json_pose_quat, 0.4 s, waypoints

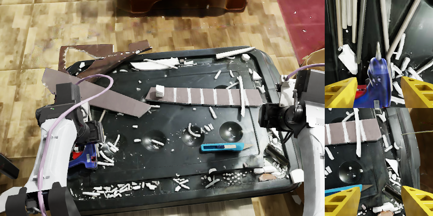R 398 -273 148, 42 -4 -91, -8 -100 0, 51. L 364 264 52, 16 4 -99, 22 -98 0, 55. Camera 71 17 866, 44 2 -90, 2 -100 -2
{"right": {"position": [0.398, -0.273, 0.148], "rotation": [0.010, 0.976, -0.041, 0.216], "gripper": 0.051}, "left": {"position": [0.364, 0.264, 0.052], "rotation": [0.011, -0.990, -0.111, -0.081], "gripper": 0.055}}

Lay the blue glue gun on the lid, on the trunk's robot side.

{"right": {"position": [0.398, -0.274, 0.148], "rotation": [0.009, 0.976, -0.041, 0.215], "gripper": 0.052}, "left": {"position": [0.367, 0.265, 0.032], "rotation": [0.011, -0.990, -0.118, -0.075], "gripper": 0.056}}
